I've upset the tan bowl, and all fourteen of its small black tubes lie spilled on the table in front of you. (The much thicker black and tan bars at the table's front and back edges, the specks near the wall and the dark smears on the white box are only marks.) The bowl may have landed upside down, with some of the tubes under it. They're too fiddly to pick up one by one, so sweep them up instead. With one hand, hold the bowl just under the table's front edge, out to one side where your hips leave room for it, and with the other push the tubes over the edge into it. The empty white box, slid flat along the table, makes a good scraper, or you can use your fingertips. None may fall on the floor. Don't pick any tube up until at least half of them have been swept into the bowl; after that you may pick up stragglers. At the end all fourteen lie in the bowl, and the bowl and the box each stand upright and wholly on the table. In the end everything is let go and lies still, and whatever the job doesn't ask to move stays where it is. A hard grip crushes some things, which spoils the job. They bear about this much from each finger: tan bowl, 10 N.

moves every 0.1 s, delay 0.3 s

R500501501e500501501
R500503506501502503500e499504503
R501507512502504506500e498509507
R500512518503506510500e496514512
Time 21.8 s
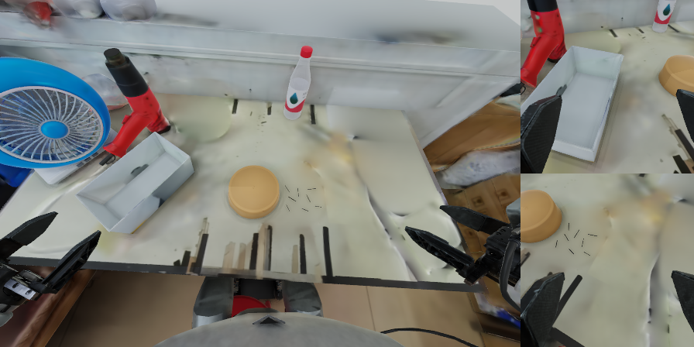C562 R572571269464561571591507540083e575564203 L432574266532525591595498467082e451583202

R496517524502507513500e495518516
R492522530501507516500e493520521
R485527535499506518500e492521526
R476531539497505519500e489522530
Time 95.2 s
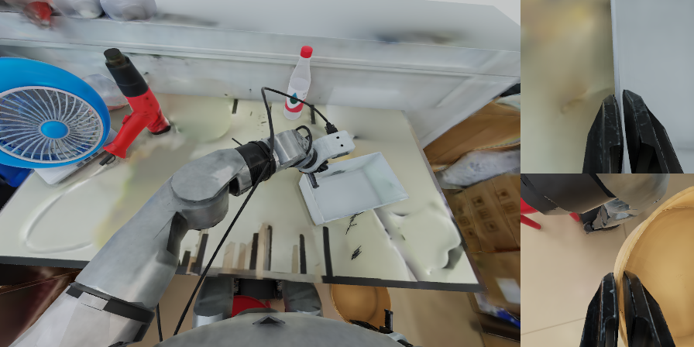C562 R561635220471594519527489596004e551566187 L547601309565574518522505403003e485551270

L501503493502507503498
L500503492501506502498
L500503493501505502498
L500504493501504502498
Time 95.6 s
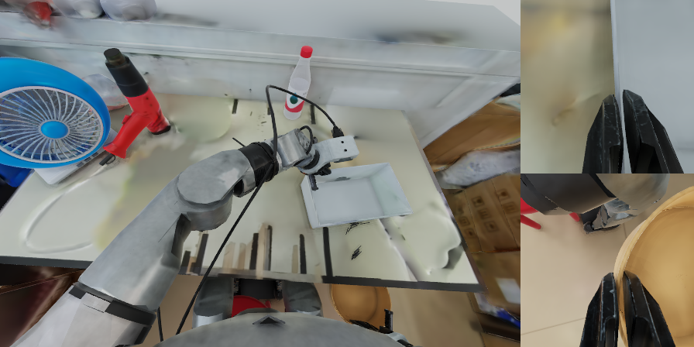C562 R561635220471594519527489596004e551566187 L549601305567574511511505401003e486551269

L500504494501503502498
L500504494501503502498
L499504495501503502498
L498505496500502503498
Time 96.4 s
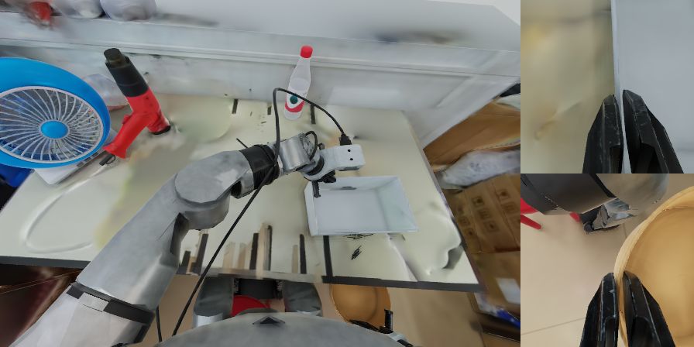C562 R561635220471594519527489596004e551566187 L551601300568573505502505400003e486551270

L499504496501502502498
L498505497
L499505496500501502498
L498505497500501503498
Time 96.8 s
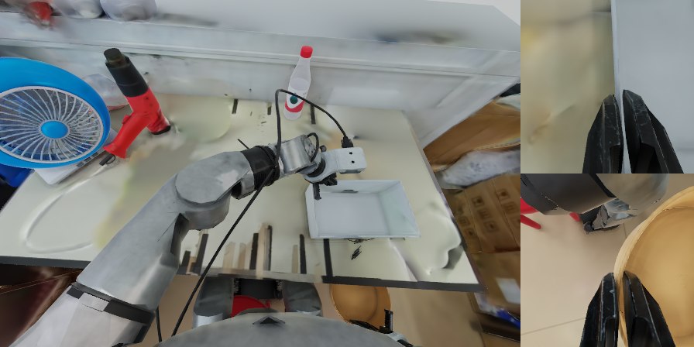C562 R561635220471594519527489596004e551566187 L552601298568573503499504400003e486551270

L498506497
L498506496500501503498
L498505497
L497505499
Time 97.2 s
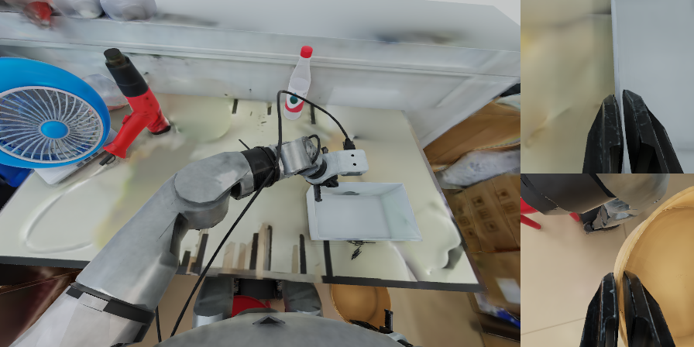C562 R561635220471594519527489596004e551566187 L552601297568573502498505400003e485551270

L497505500
L497505501
L497505501
L497504501
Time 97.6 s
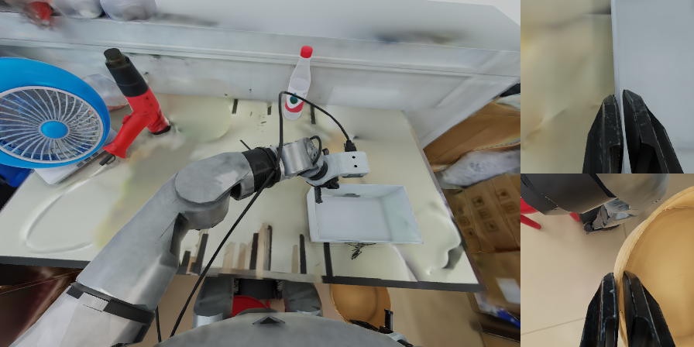C562 R561635220471594519527489596004e551566187 L552602296568574501497504400003e486551270

L497503501
L498502501
L499501501
L498501501
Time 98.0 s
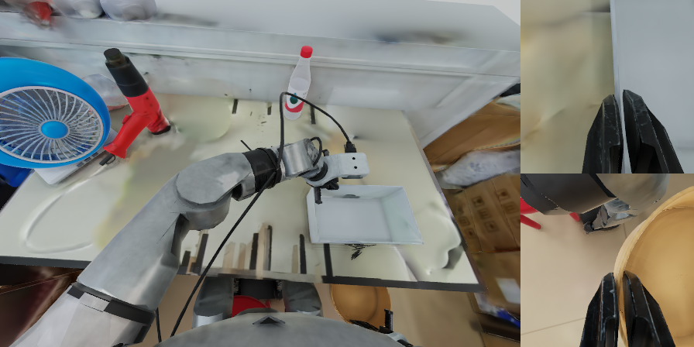C562 R561635220471594519527489596004e551566187 L552602296567574501496504400003e485551270

L498501486
L498501470500501500497
L498501457
L501501463497503500497
L501501462496503500497
L500501464497502500497
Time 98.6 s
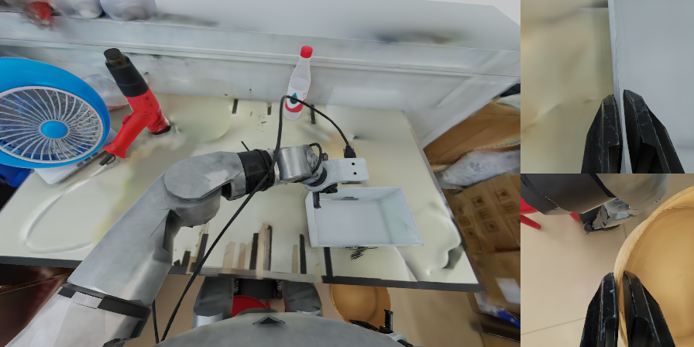C562 R561635220471594519527489596004e551566187 L551602291566575505498508400004e482551271

L499500462497502499497
L499501467497502500497
L499500472496501500497
L499500482497501500497
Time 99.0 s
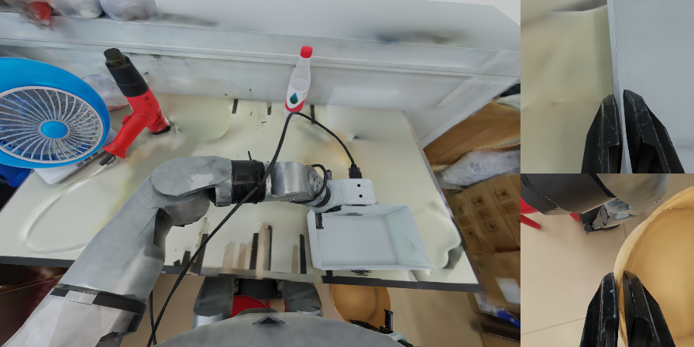C562 R561635220471594519527489596004e551566187 L551602280567575503495508400004e478553271

L499500484497501500497
L499500485497501500497
L499500485497500500497
L499500486497500500497
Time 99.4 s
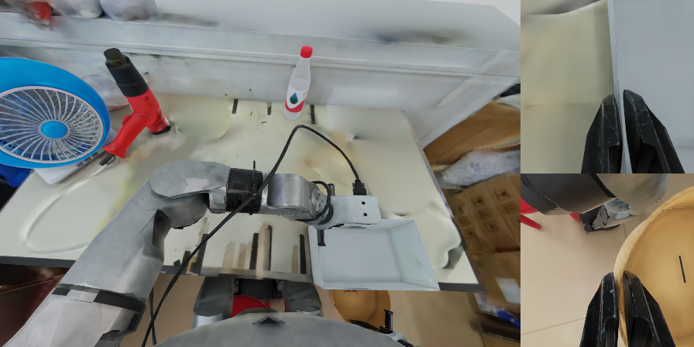C562 R561635220471594519527489596004e551566187 L551602274567575502494508400003e477554271

L499500488497500500497
L499500488497501500497
L499500489497501500497
L499500488497501500497
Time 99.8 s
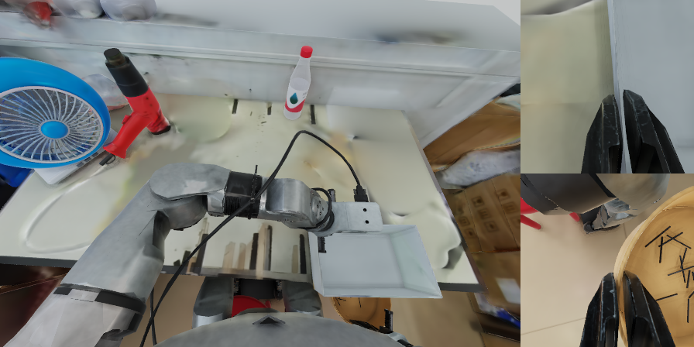C562 R561635220471594519527489596004e551566187 L551602271566575502494508400003e477555271

L499500490497501500497
L499500491497501500497
L500500493497500500497
L500500494497500500497
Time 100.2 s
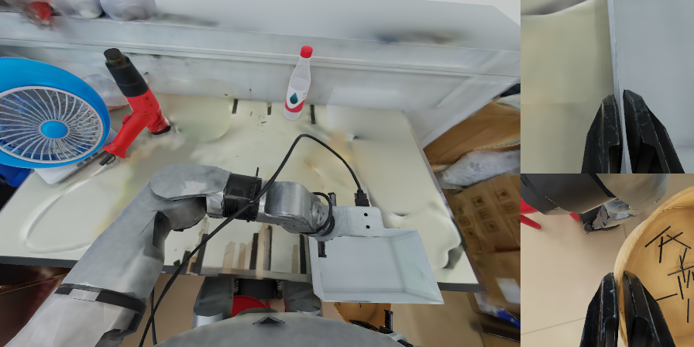C562 R561635220471594519527489596004e551566187 L551602269566575502494508400003e477555271

L500500494497500500497
L500500495
L500500495
L500500495
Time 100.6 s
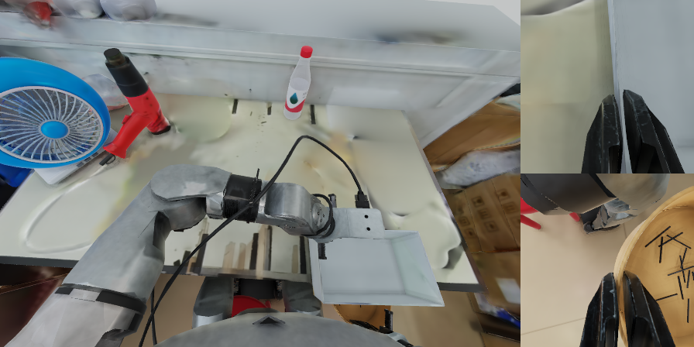C562 R561635220471594519527489596004e551566187 L551602269566575501494508400003e477555271

L500500495
R501500494 L496500500497500500497
R503500488 L492500504497500500497
R503500482 L490500508497500500497
R503500480 L489500512
R503500480 L489500515499500500497
R503501480 L488500518
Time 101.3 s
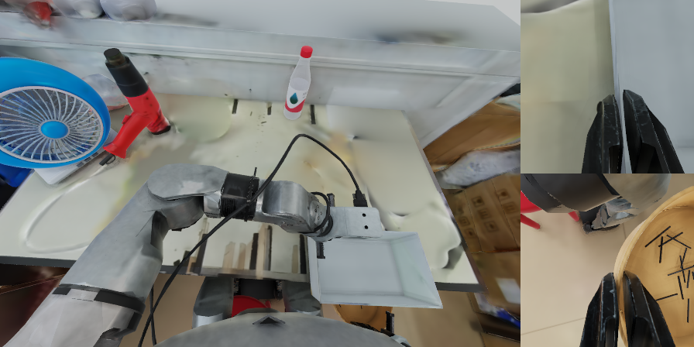C562 R561635218471593520526488596004e551565186 L549602269567575498493504400003e475555271

R503501480 L488499519
R503500480 L488499520500498500498
R503499480 L488499520
R503499479 L489499521
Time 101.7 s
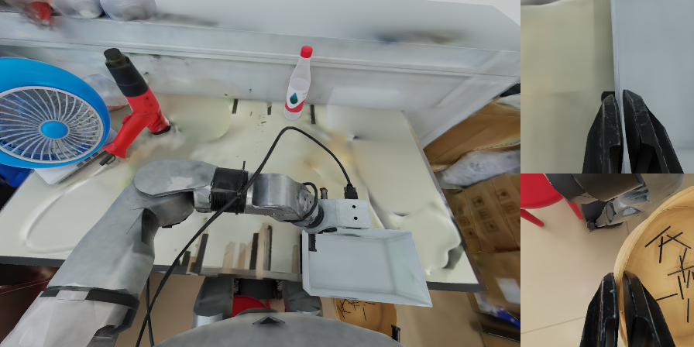C562 R562635212471593520526487596004e553563185 L546602272567574495490501400003e472554272

R503499480 L489499520
R504496482 L489499520501497500498
R504493484 L489499520501497500498
R505489488 L488499521
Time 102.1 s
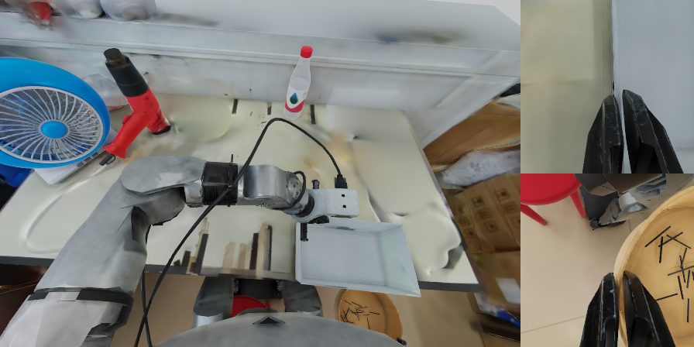C562 R563635207471593521526487596004e554561184 L543602276567574493490500401002e469553272

R505488491 L487499522
R505488496 L488499521
R504492498 L489499521501497500498
R502495498 L488499521
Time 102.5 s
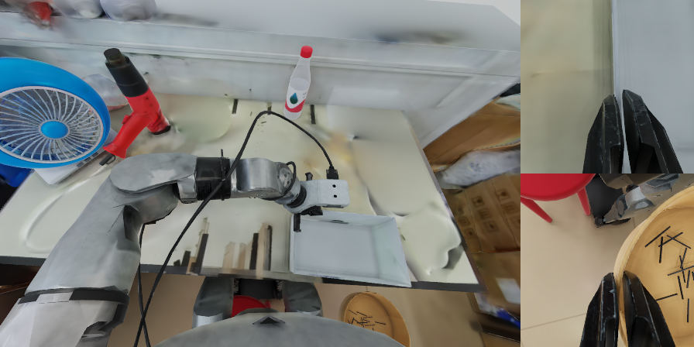C562 R565632203471594519526489596004e555559183 L539602280567574493490499400002e467552272

R501497497 L490499518501497500532
R501498497 L492499515502497501532
R501498498 L499494508501499498522
R501498497 L504491504501500496505
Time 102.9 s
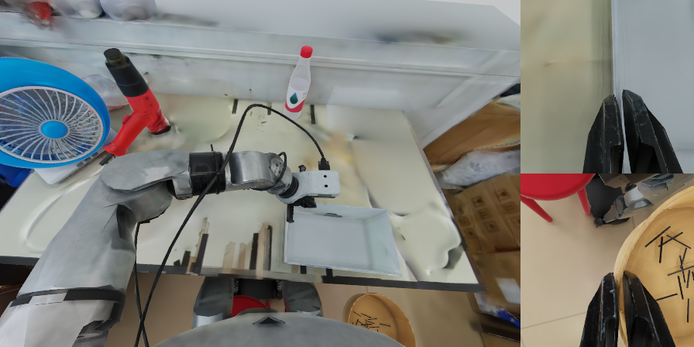C562 R566631203471594520526488596004e555558183 L535604285565576494492499400011e465551272

R516482497 L502476505501500496500
R531466497 L499460505501500496500
R541455498 L498448502500500496500
R541454500 L500446498499500496500
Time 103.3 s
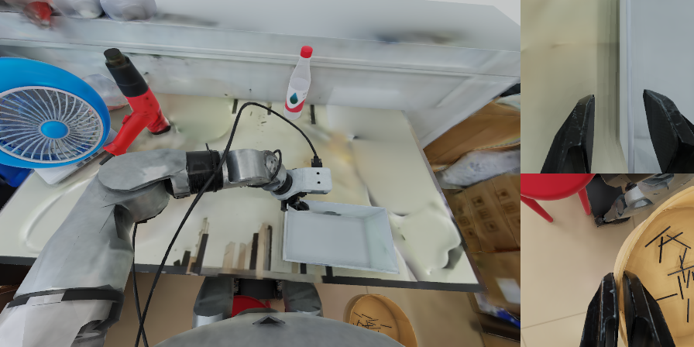C562 R567629203471594519526489596004e558555183 L533604287564577495493499400033e464549272

R541453500 L500447497499500496500
R541454500 L499447498499500496500
R526471500502503501500 L502462498499501495500
R511487499501503500500 L504478498500501495500
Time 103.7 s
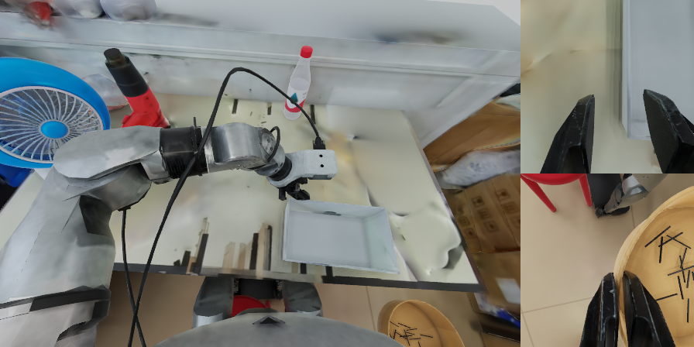C562 R582612202470594517524490597004e567546185 L530589289563577496494500400033e461542273

R500499497 L506487499500501495500
L505488500501500496500
R501501498 L505489501500500496500
L506488501500500496500
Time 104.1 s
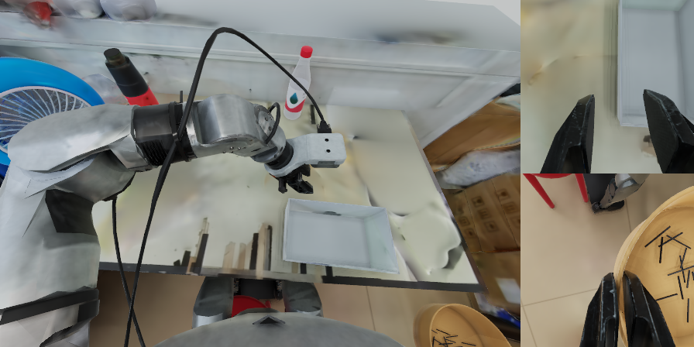C562 R589605202470594519525488596004e573542190 L529582288564577495493499400033e460537272

L505490502501500496500
L503493502
L502497501
hold
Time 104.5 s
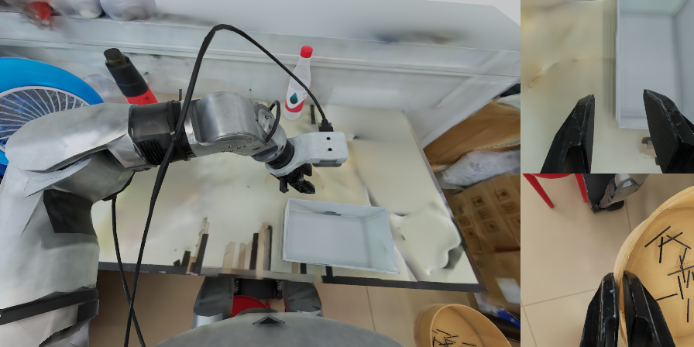C562 R589605202471594519526489596004e573541190 L530580288565576495493499400033e460536272

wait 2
R502501504e502501502
R507503514501498498500e505502505
R515505530503497496500e509502510
R519506545504496495500e513501515
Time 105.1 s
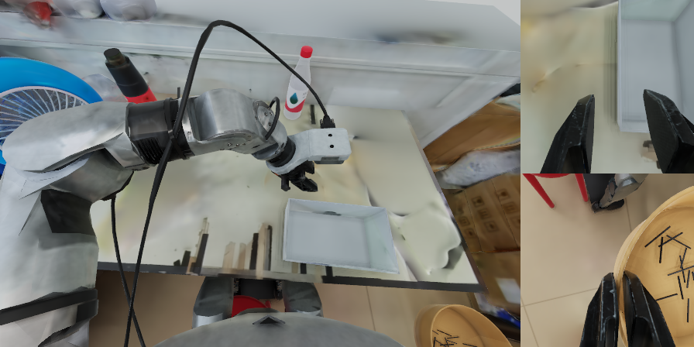C562 R589605201471594518526489596004e574542190 L531579288566575495493500400033e460536272

R519505557504497495500e515501519
R514504564504499497500e515500521
R507502568504501499500e515500523
R500501566502502501500e514499524
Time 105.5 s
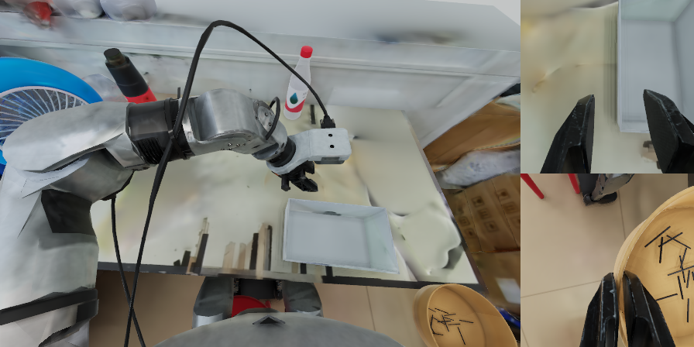C562 R595607214475595520521485597004e577542195 L531579288566575495493500400033e460536272

R492499560500503503500e512498524
R487498551499504505500e510497523
R484497540497504506500e508497519
R484497530497503506500e506497516
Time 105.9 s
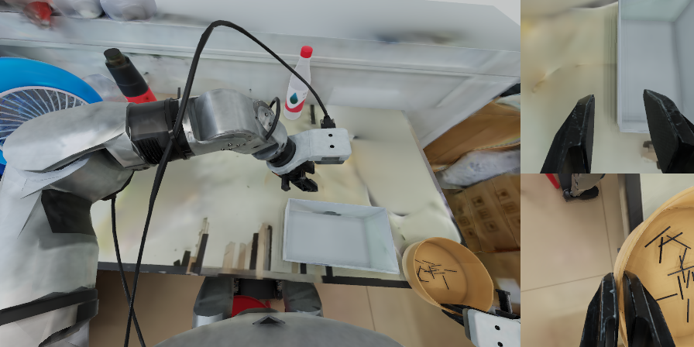C562 R597608237476595521522484596004e582542203 L531579288566575495493500400033e460536272

R488497520499502504500e504498510
R493497512e502499505
R496497508
R498497507
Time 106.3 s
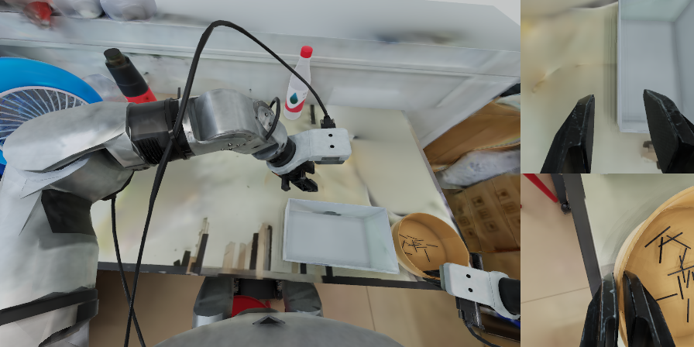C562 R593608247472594518527490596004e584541208 L531579288566575495493500400033e460536272

R498497507
R498497507
R499497507
R499497506
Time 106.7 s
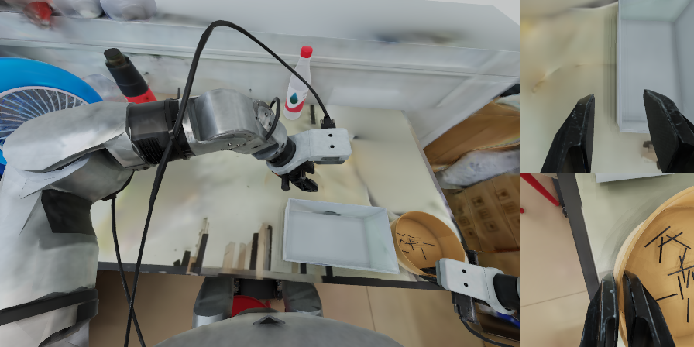C562 R592608247471594518527490596004e585541209 L531579288566575495493500400033e460536272

R499498505
R500499503
R500499502
hold
hold
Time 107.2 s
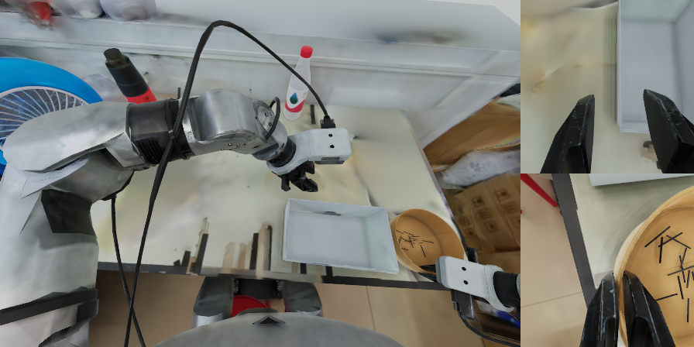C562 R592607249471594519527489596004e585541209 L531579288566575495493500400033e460536272

hold
R500504499
R500508499
R500512498
R501513496
R501513495
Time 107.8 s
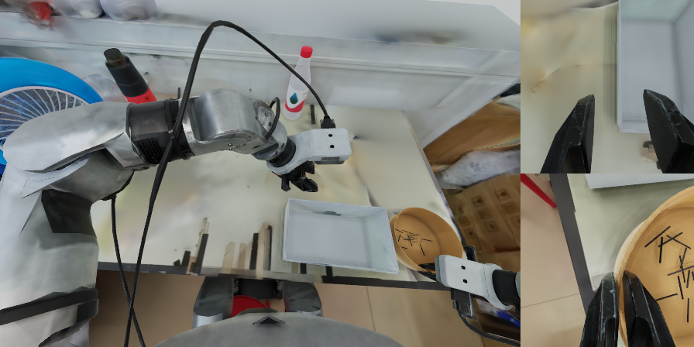C562 R591608250470593520526488596004e585541209 L531579288566575495493500400033e460536272

R501513496
R501510496
R501506496
R501503496498500500526
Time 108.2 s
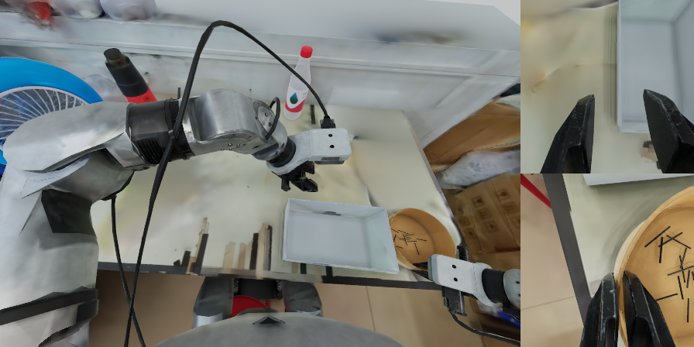C562 R591611250470593520527488596004e585544210 L531579288566575495493500400033e460536272

R500502497499500500526
R500502497499500500515
R500502498
R500502498
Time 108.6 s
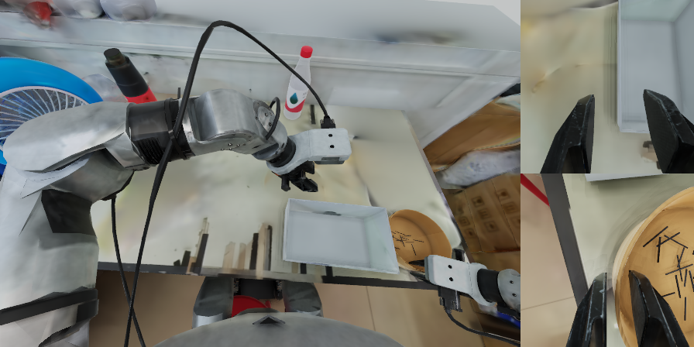C562 R591612250470593520527488596028e585545210 L531579288566575495493500400033e460536272

R501501498
hold
R503489498
R505477497
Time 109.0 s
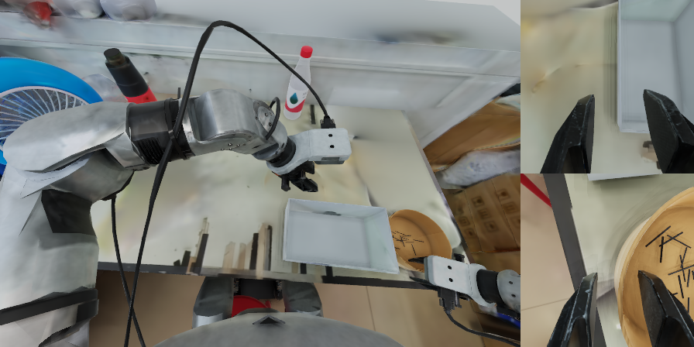C562 R591613249470593519527489596030e585545210 L531579288566575495493500400033e460536272

R507462498
R506453503503499501500
R503466506504499501500
R500482510504499501500
